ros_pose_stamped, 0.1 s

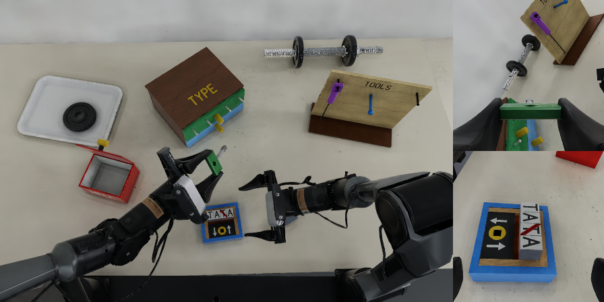R 174 -64 67, -2 83 -55, 99 8 10, 103. L 230 18 236, 68 -70 -24, -64 -40 -65, 46. Camera -1 -4 865, 38 -2 -92, -3 -100 1
right_pose: {position: {x: 0.1739, y: -0.0644, z: 0.0674}, orientation: {x: -0.580, y: -0.663, z: -0.351, w: 0.318}}
right_gripper: {position: 0.1034}
left_pose: {position: {x: 0.2302, y: 0.0181, z: 0.2355}, orientation: {x: 0.566, y: -0.545, z: 0.618, w: 0.021}}
left_gripper: {position: 0.0459}

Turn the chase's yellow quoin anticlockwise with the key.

right_pose: {position: {x: 0.1691, y: -0.0627, z: 0.0566}, orientation: {x: -0.555, y: -0.668, z: -0.338, w: 0.363}}
right_gripper: {position: 0.1042}
left_pose: {position: {x: 0.2303, y: 0.0180, z: 0.2353}, orientation: {x: 0.566, y: -0.546, z: 0.618, w: 0.020}}
left_gripper: {position: 0.0363}
